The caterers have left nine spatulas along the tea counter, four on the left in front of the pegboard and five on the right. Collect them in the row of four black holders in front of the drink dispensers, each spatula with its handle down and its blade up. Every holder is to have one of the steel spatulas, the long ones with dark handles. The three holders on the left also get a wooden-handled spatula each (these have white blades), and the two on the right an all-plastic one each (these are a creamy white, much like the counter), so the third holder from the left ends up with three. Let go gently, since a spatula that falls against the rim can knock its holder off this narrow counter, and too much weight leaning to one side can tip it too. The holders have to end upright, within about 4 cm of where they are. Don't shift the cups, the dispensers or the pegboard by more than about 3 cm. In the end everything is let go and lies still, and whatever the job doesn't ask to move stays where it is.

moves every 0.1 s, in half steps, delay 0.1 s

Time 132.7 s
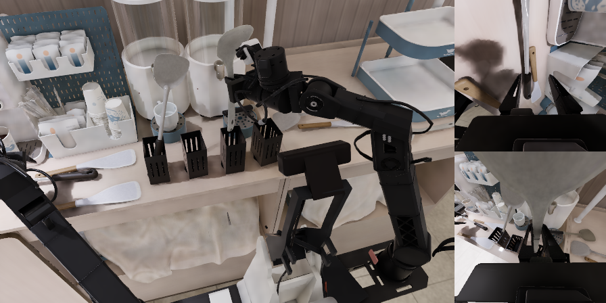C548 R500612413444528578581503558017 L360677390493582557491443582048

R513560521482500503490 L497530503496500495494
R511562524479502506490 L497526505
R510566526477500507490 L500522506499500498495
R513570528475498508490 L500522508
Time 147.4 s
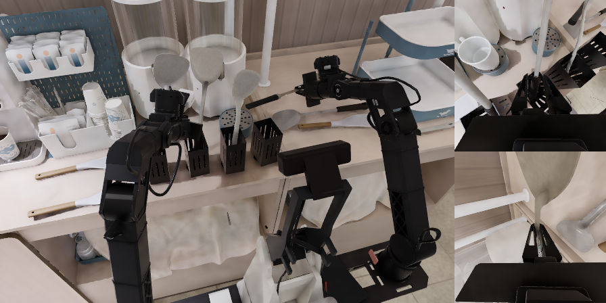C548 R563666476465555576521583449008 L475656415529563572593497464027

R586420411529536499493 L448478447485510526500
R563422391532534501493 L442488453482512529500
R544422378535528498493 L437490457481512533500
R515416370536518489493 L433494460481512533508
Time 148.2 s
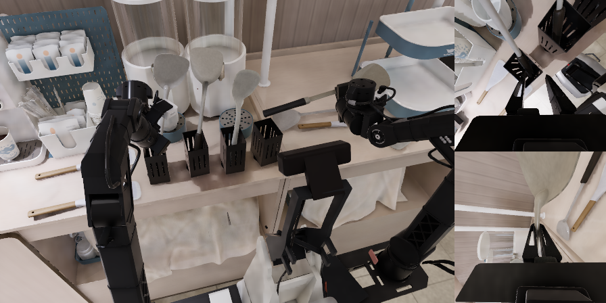C548 R578635435501519598528594481008 L451655395508589546580522444038

R431396431525484457493 L426508470475514528506
R424402442521486454493 L425510473475516527508
R417406446520488454493 L424514471474518525506
R406412453518488455493 L421514474474518525508
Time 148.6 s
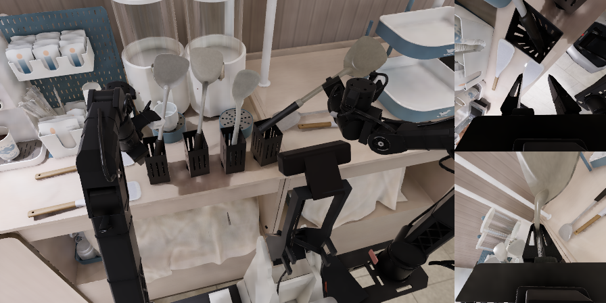C548 R564617422496505600561579498008 L436658387493596527567525430048

R399420458517490453493 L422516476474518525506
R390428467515492452493 L420518478473518523507
R384432475515492454493 L420520478471518521505
R377438487515492454493 L418522479470518519500
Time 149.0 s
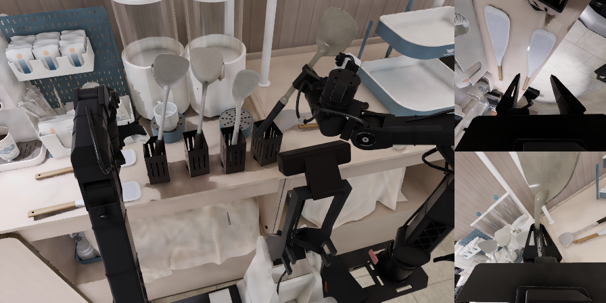C548 R544603414490497599586551510008 L419662382478597509551519416057

R374446497515494454493 L419524481470518518500
R368458507517496453493 L419530483472516517500
R366470512517496453493 L423536486474516516500
R381486513516496462493 L441544491480512510500
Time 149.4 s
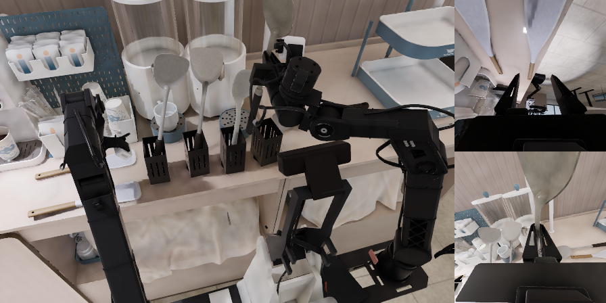C548 R522595414484492598597519517008 L405666377467594493539507408058

R397496511515498468493 L459550496487506506500
R425500506514500477493 L480544498
R442500503512498484493 L496536499502500499500
R473496502506500494493 L500516500
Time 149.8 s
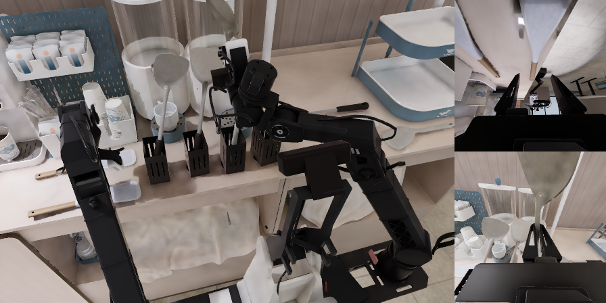C548 R499596416479487597597488519008 L396677376461591484534498406058

R498490501
R508484500 L500492506
R508484498 L500494506
R508486498 L500496506
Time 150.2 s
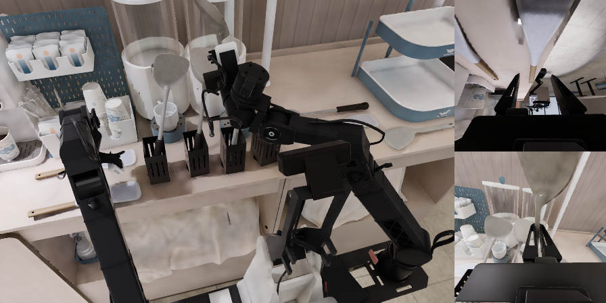C548 R496597416478486597597485520008 L396679375461591484534498406058

R508490498 L501494504
R506490498 L501496502
R504492499
R502496499
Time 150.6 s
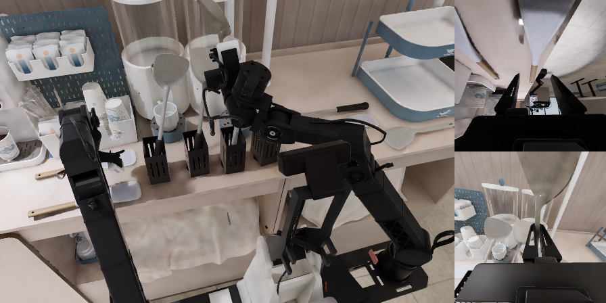C548 R497595416479486597597486519008 L396678375461591485534499406058

hold
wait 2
R500510500498496499493 L498510501
R498518501493492498493 L498518499500502500500
R500528500491490499493 L498526492500504500495
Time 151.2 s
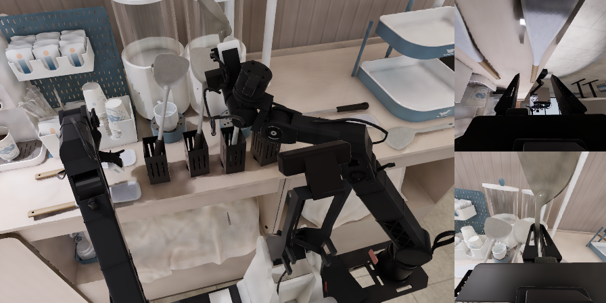C548 R497596416477487596597486521008 L396679376461591486533500406058

R500536500489488497493 L497528490500502500495
R501548502490492495493 L496528489499500498495
R500558506491496492493 L497530490
R494570506495500491493 L495526491
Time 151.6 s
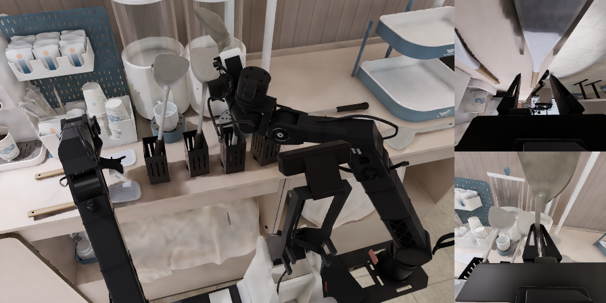C548 R496604415470494595595486529008 L395684375461591487532500405053

R490576507496504489493 L496524493500502500500
R485578507496502489493 L494522494500502500495
R483578507494502487493 L494520494498500501495
R485574507494502487493 L494516495
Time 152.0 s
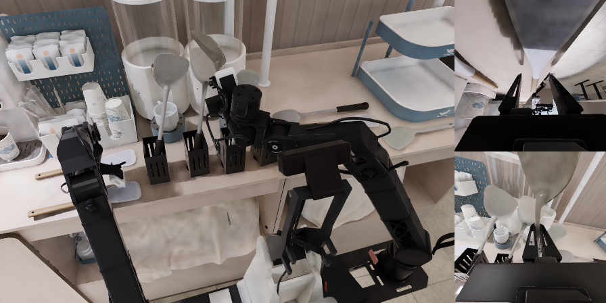C548 R494617416471498596594480528008 L394688374461591488531501405049

R487568506496502489493 L495516497
R489560505498502492493 L496516495
R489556504496502493493 L496516495
R489548504496502493493 L496514495
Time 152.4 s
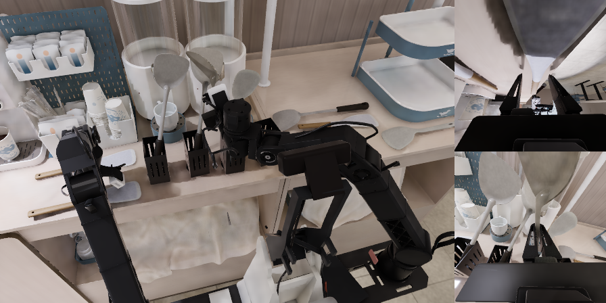C548 R492629417472502596593475528008 L393690374460591488531501405048

R490542503498502492493 L496512495
R492538502498500494494 L498508494499498498495
R492540502496500495494 L499506496499498498495
R492542502496502493494 L499504498498500501460
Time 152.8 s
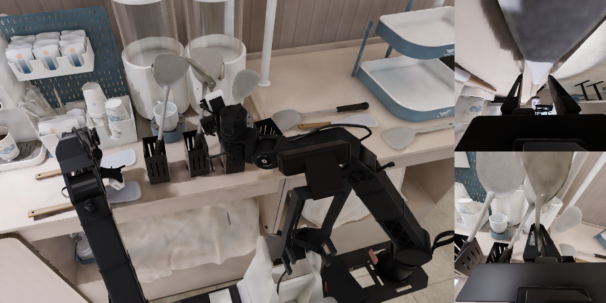C548 R491632417473503596593474527007 L393692374461591488531501405045

R490544503497502490494 L499504498498500501460
R490542503497500490494 L499504498498500501471
R492536502496500493494 L499502498498500501479
R496526501496500495494 L499502498498500501479
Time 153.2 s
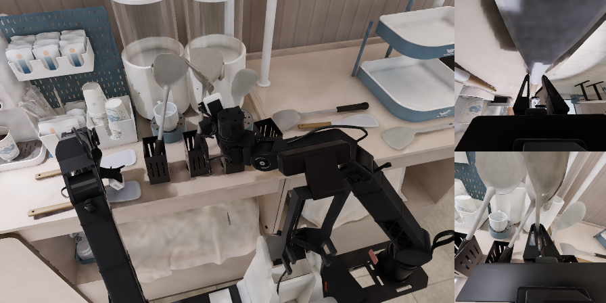C548 R490634417473504596592473527007 L393692374461591488531501405022

R497526503496500495494 L499502498500500500479
R496526501498500494494
R496526501498500494494
R496524501
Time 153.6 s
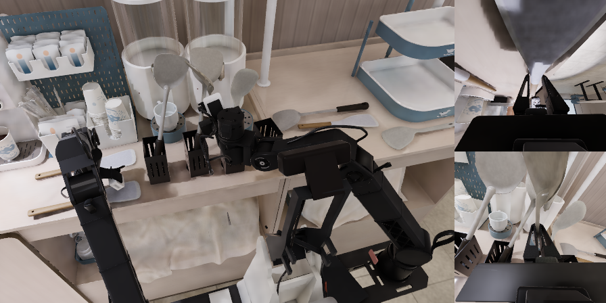C548 R490634417473504596592473527007 L393692374461591488531501405022

R496524501496500495494
R499522502
R499508502
R502490501
